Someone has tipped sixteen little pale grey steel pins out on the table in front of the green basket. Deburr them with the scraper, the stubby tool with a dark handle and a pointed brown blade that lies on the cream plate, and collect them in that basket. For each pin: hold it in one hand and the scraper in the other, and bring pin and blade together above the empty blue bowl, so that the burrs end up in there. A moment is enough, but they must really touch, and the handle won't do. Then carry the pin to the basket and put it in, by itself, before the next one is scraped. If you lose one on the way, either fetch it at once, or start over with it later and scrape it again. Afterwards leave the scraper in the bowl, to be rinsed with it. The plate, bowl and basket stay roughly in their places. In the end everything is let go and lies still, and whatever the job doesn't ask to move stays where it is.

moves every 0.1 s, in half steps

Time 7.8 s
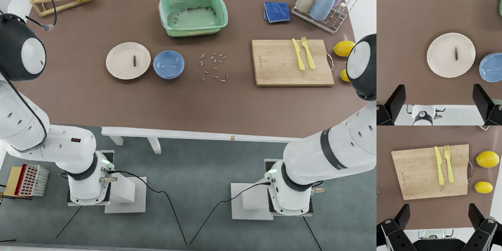C568 R624648431502600491600497492088e609596320 L422659437505599484600495501088e404598330

R480512501500484504500 L505524490502498496492
R460524502498468508500 L511550479506496492492
R446534503499460512493 L518574469507494488484
R438538505501460512493 L524586453507494486491
R440538505501462514493 L523586443507492486492
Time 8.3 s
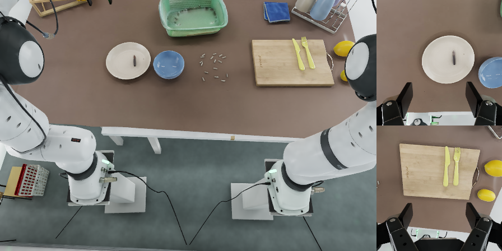C568 R618652431500599490599501511081e608596321 L424670436509599486600492503072e403597327

R456526502503472510500 L515560447507494488500
R458524500503474512500 L515558447507494488492
R454526500503472512500 L519560449509496488492
R448528499503468514500 L521572449509496488492
R456524498503474510500 L518558455507496490500
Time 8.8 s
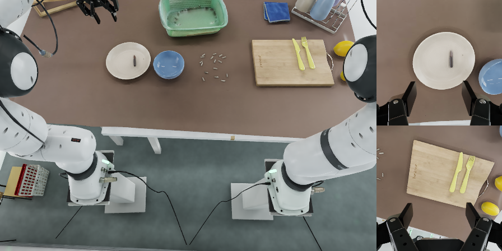C568 R610657432497599490596506528081e607596321 L426683430514598489599486506063e403595319

R456524498503474510493 L522560453507498488491
R452526498503470512493 L526564455509498488491
R446528499503466514493 L530572450509498486491
R456522498503474512500 L524556457507498490500
R454526498505472512500 L526558459507498490492
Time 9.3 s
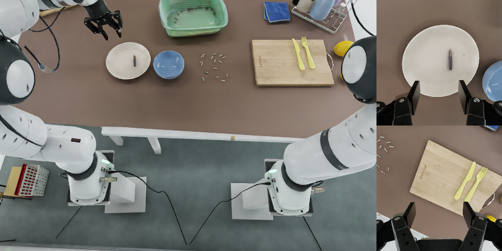C568 R603661432494599489589511544073e606596321 L429697424520598492598481509054e403595315

R450528501505468512500 L530562462509498488492
R446530499505466514500 L532566464511498485492
R434538499505460516492 L532570468511496483491
R426544500505454518492 L533568472511496483492
R418548502507450518489 L529556480511496483484
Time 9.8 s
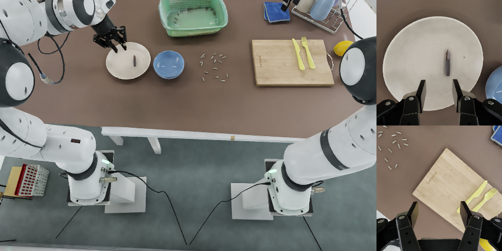C568 R592668433489599489575516564066e605596321 L433711420528596497596473511038e403595315

R416552502507448518500 L527546487511494481491
R416552502507448518493 L520526493509496486492
R416550502509448520500 L512514497506498492500
R418550502509448520492 L508504500504500496500
R418548502509448520500 L510498501504502496500
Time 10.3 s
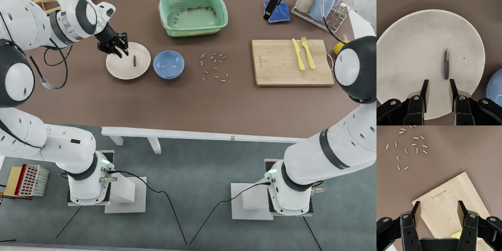C568 R577677434483598488548519586056e603597323 L435716418532595500594468513030e403595315

R418548502511448519493 L510498501504502496500
R416548502511448519500 L510498501504502496500
R418548502511448519493 L510498501504502496500
R418548502513448519500 L510498501504500496500
R418548504513448519492 L508498502
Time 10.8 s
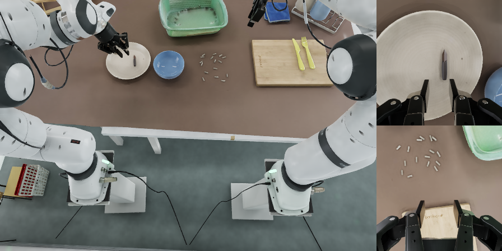C568 R563686434477597488518517597047e600598327 L436715419533594501594467512030e403595315

R418550504513450519500
R418550502515450519492
R418550502515450519500
R420552500515450519493
R422554500515450519500
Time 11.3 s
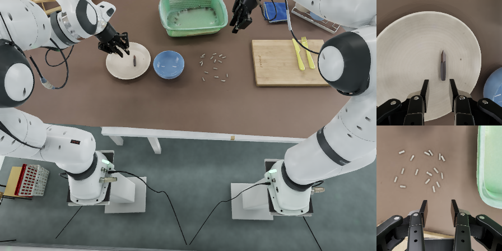C568 R547696435470595487481507598037e597601332 L436715419534594501593466512030e403595315

R426558498517450521493
R428562496517450521500
R434564493517452519493
R441558491517458517500
R454546492515466515500
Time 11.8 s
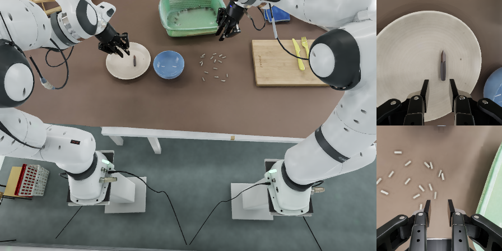C568 R535708435464592486452494587028e594604337 L436716419534594501593466512030e403595315

R462538492513470513500
R470530492513474513500
R474524493511476513500
R478522493511480511500
R484516495509484510500
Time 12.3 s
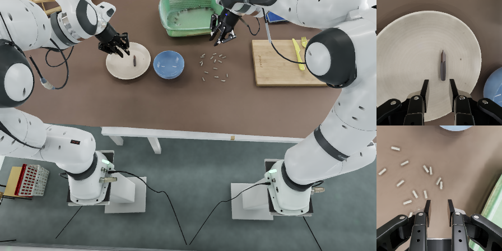C568 R530714433461591486439486578028e593605339 L436715419534594501593466512030e403595315

R484514497509484510492
R486512497509482510492
R486512497511480511493
R486514497511478511500
R488512497509482512500
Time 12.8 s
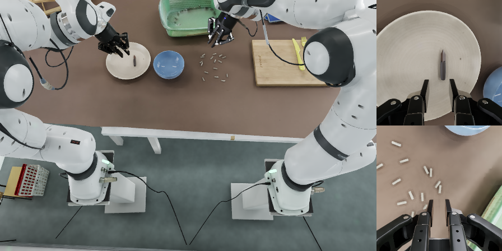C568 R528717433459590486431479569021e593606340 L436715419534594502593466512030e403595314

R492508496504490508500
R496502498502494506500
R496500498502498506500
R496498500502498506500
R496498500502498506500
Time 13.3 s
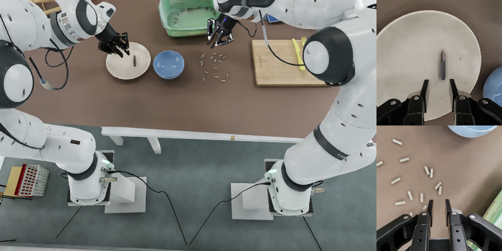C568 R527718433459590486429478566021e593606341 L436715418534594502593466512030e403595314

R496498498
R496498498
R496498498
R496498498
hold
hold
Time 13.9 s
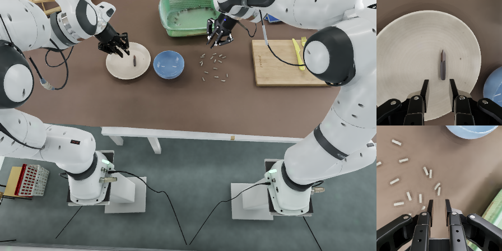C568 R527718433457589486429476566021e593606341 L436715418534594502593466512030e403595314

hold
hold
hold
hold
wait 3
R496504500507502486500 L516516501499500512500
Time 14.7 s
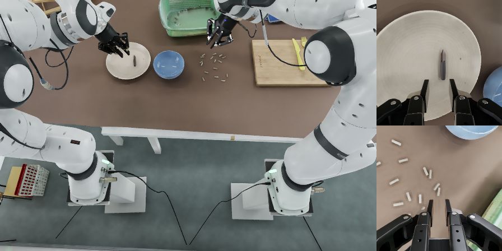C568 R527718433457589486429475566021e593606341 L436715418534594502593466512030e403595314

R492510500515502471500 L534532500499500526500
R488516499522504459500 L542552502498500540500
R484518493524504453500 L544564506496500546500
R490510493518504465500 L531556510498498534500
R498510496518504463500 L515552517498498534500
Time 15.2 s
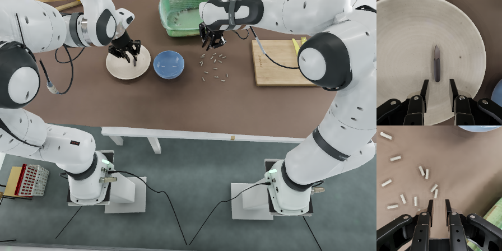C568 R522721432476597497425483564021e588606339 L443722416515599500598485511030e406595318

R508514506522506459500 L499548522498498538500
R510520507518506467500 L497540524500496532500
R500524504513504479500 L505532524499496520500
R502526506507502488500 L505526522499498510500
R509522512505504490500 L501518522500498508500
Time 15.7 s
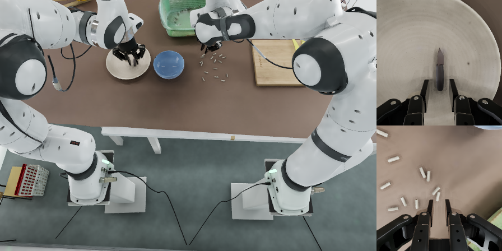C568 R521724431488599505423488563021e585606337 L443727416503600499599497511030e408596323

R511522515504504492500 L499514520500498506500
R507524516504504492500 L499514520502498506500
R505528514504502492500 L499516520502498506500
R505526514504502492500 L499516520502498506500
R503520514504502492500 L497520518500498508500
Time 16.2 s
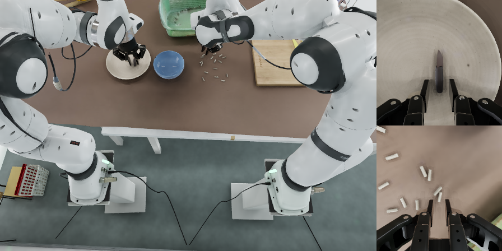C568 R522727431489599505424489564021e585607338 L443728417503600500599497511030e408597324

R503514514504502494500 L497522518500498508500
R503510514504502494500 L497520518500498506500
R503508514504502494500 L499516518500498506500
R503508512504502494500 L499514518502498506500
R503508512504502494500 L499512518502498506500
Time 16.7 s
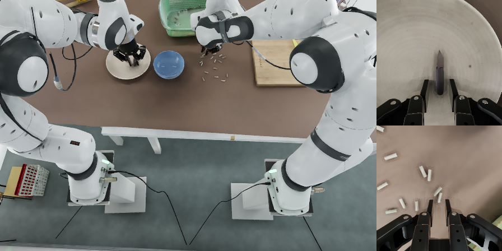C568 R522728432489599505424488564021e584607339 L443729416503600499599497511030e408597325

R505508512504502494500 L499512518502498506500
R505508512504502492500 L499512518500498506500
R505508512504502492500 L499512516500498506500
R505508512504502492500 L499512516500498506500
R505508512504502494500 L499512516500498506500
R503508512504502494500 L499512516500498506500
R501508510502502494500 L499512516500498506500
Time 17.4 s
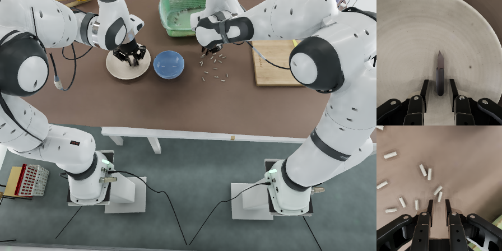C568 R522728432490599506424489563021e584607339 L443729417502600499599498511030e408597325

R501508510502502494500 L499510516
R501506510 L501508514
R501506510 L501506510
R501504510 L498506504
R501504512 L498506502
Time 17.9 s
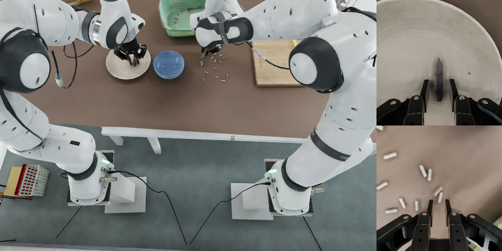C568 R522728432490599506424489564021e584607339 L443730419501600500599499512030e408597327

R501504512 L498506502
R501504512 L498506502
R501504512 L498506502
R501504510 L498506502
R499504510 L498506500
R498504508 L498506500
R498502508 L498506500
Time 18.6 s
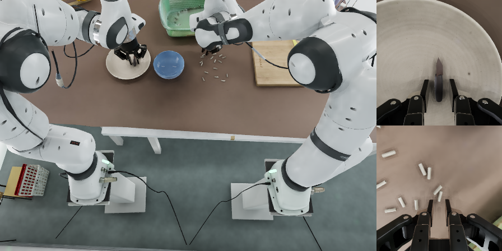C568 R523728432492599506424490564021e584608339 L443730419500600500599500512030e408597327

R500500506 L498506500
R498500506 L498506500
R498500506 L498506500
R498500506 L498506500500500500488
R498500504 L498504500500500500488
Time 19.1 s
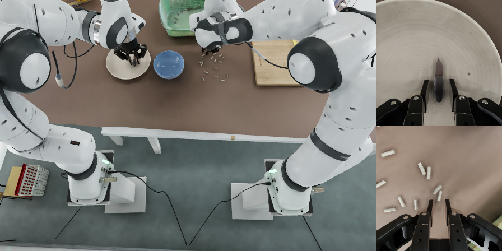C568 R523728433492599507424490564021e584608339 L443729419500600500599499512024e408597327

R498500504 L498504500500500500476
L494504498498500502487
L494504498498500502482
L494504496498500500489
L494504496498500500489
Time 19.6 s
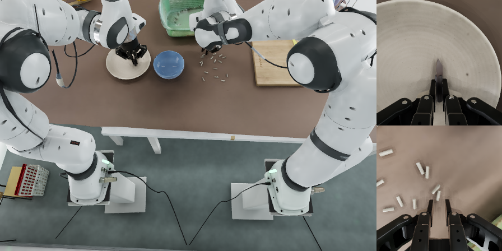C568 R522728433492599507424489564021e583608339 L444729419500600501599500512011e408597327

L494502496498500500489
L494496496
L494488496
L496472496500514492490
L500456496499528486490
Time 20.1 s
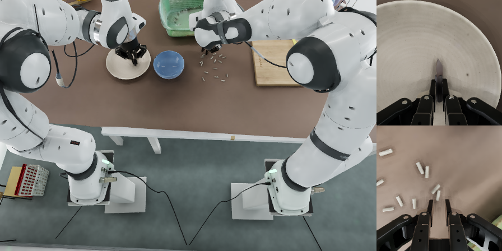C568 R522729433493600506424490564021e583608340 L443729419500600501599500511011e408597327

L504440496501542478490
L506428492503548474490
L509420486507550472490
L511418481508550470490
L519420475510550469490
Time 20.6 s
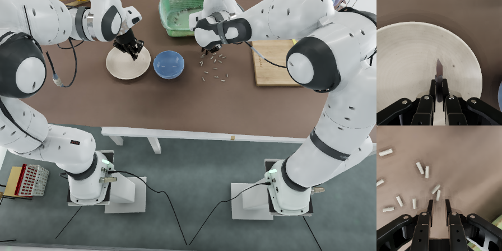C568 R522729433493600506424490564021e583608340 L445721421514599500597486481011e407596322

L525424471512550469490
L534430466514550469490
L540436460516550467490
L546444456516550467490
L548448452518550467490
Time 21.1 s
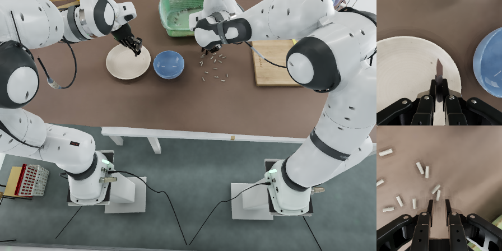C568 R522729433493600506424490564021e583608340 L451713419530595501584474452011e405595317

L550454451520548467490
L551456449522548467490
L551458449526548467490
L551460449528546467490
L554462451530546466490
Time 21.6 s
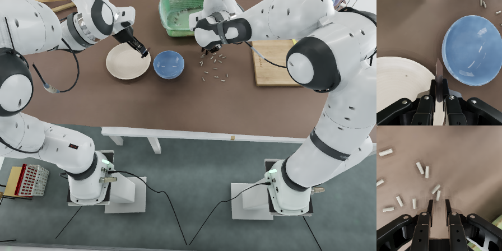C568 R522729433493600506424490564021e583608340 L459710414545589500561470427011e404595313

L554464453530544466490
L554470459532542466490
L554474463534542466490
L555482471538540466490
L553488477538538466490
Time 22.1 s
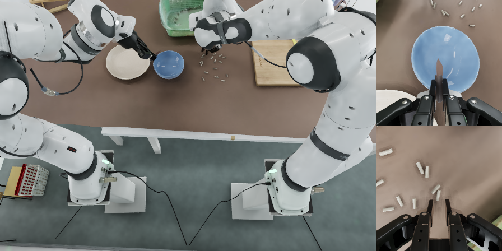C568 R522729433493600506424490564021e583608340 L469709410560580500533475409011e403595312

L537488482531526474490
L534494490527522477490
L532496496527520479490
L532498498527520479490
L528498499523516481490
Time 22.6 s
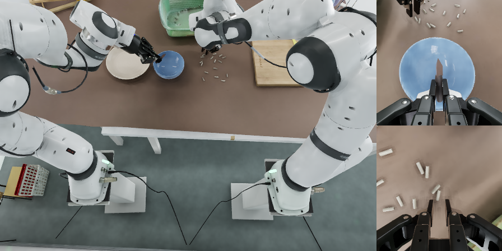C568 R522729433493600506424490564021e583608340 L474710408568573501517486403011e403595314

L526496499521514483490
L526492499523514481490
L526490501523516481490
L528490501525516479490
L524488501519512481490
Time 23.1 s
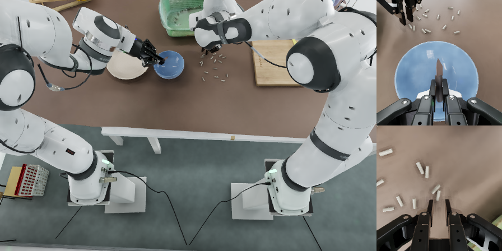C568 R522729433493600506424490564021e583608340 L477713408572569502507495400011e404595317

L520484501515508483490
L516478501511504487490
L516474503509502488490
L516472503509502488490
L516472503509502488490
L514472503509502488490
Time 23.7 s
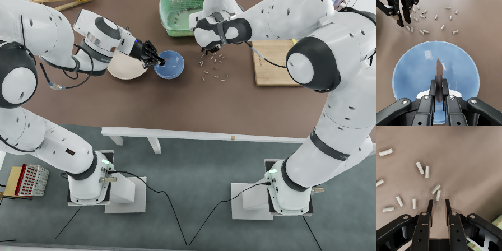C568 R522729433493600506424490564021e583608340 L477714408573569501505497400011e405595318

L514472503507502488490
L514472503507500488490
L514474503507500488490
L514474503507500488490
L514474503507500488490
L514474503507500488490
L516474503507500488490
L516474503507500488490
L512476501507502490490
L510478501508502492490
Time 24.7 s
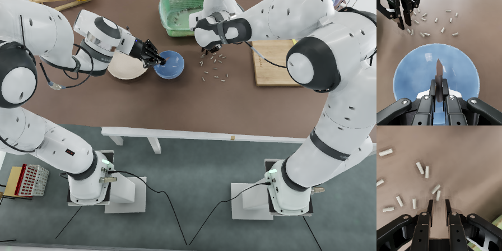C568 R522729433493600506424490564021e583608340 L478714408574567502505497400011e405595319

R502506500 L510478501508502492490
R502512500 L510478501508500492490
R502514500 L510478501508500492490
R500516502 L510480501508500492490
R500516504 L508480502508500492490
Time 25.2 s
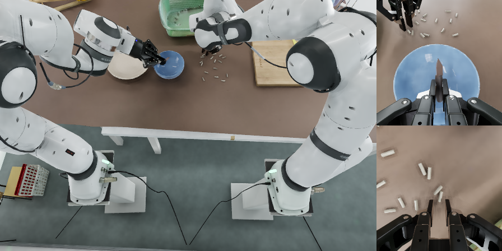C568 R523729432493600506424491564021e583608340 L478713408574567502505497400011e405595319

R498516506 L508480502506500492490
R496518506 L508480502506500492490
R496520508 L508480502506500492490
R496518508 L508480502506500492490
R495514510 L508480502506500492490
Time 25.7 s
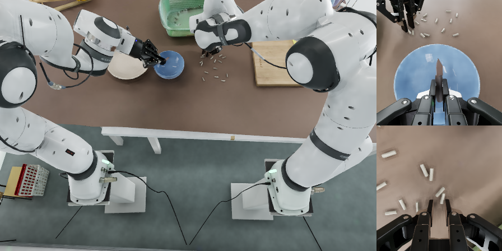C568 R523731432493600505424492564021e583608340 L478713408574567502505497400011e405595319

R495512510 L508480500506500492490
R495510510 L508482500506500494490
R495510510 L506484498504500496490
R495510510 L504486498
R495510510 L502486498
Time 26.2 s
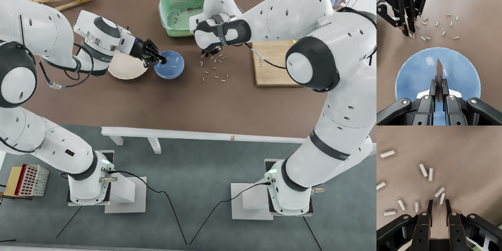C568 R523731432493600506424491564021e583608340 L479712408576565503505498400011e405595319

R496510508 L502486498
R498510506 L502486498
R498510506 L502486498
R498510504 L502488498
R500510504 L502488496
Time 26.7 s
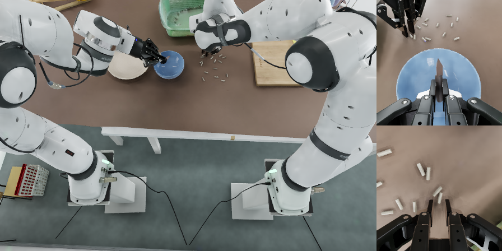C568 R523731433493600506424490564021e583609340 L479712409576565503505499400011e405595318

R500510502 L502490496
R500510502 L500492496
R500510502 L500494494
R500510502 L500494494
R500510502 L500494494
R500510502 L500494494
R500510502 L498494496
R500510502 L498496494
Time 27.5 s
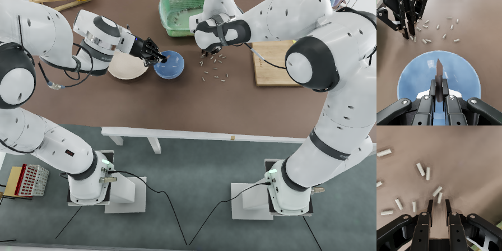C568 R523731433493600507424490564021e583609340 L480711409576565503505499400011e404595318

R500510502 L498498494
R500510502 L498500494
R500510502 L498502494
R500510502 L498502494
R500510502 L498502494
R500510502 L496502494
R500510502 L496502494
R500510502 L498502494
R500510502 L498500494
R500510502 L498500494
R500510502500500500486 L498500496
R500510502500500500486 L498500496
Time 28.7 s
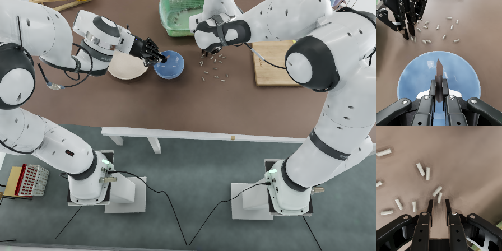C568 R523731433493599507424490564014e583609340 L480711409576564503505500400011e404595318

R500510502500500500480 L498500496
R500508502500500500493 L498500496
R500506500500500500494 L498500496
R500506500 L498500496
R500500500 L498500496
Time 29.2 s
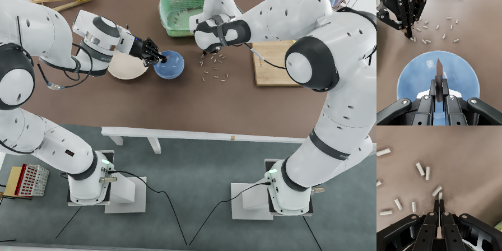C568 R523731433492599507424490564004e583609340 L479711408576564503505499400011e404595317

R500492500
R492472494497514510497
R485452487493526518497
R468436468489536529497
R457420450488540533497
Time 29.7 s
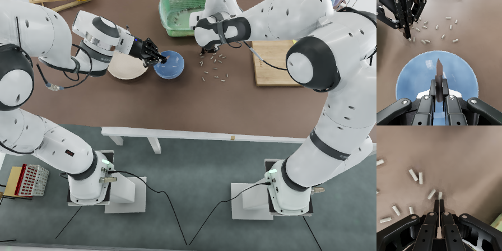C568 R520729432486599506433486573004e583608339 L479711408576564503505499400011e404595317

R449414435486542535497
R448412423484542533497
R448418417482542533497
R450422416482540533497
R450432416480540533497
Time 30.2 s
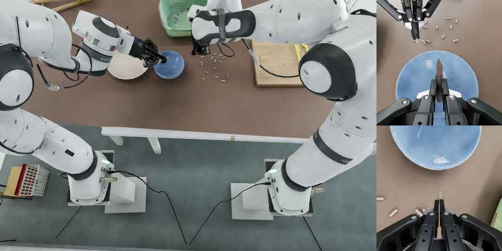C568 R508718421468595502458484590004e586603332 L479711408576564503505500400011e404595317

R448440415480540531497
R442450427478538531497
R441458441479536527497
R450464457483528523497
R453468472483526523497
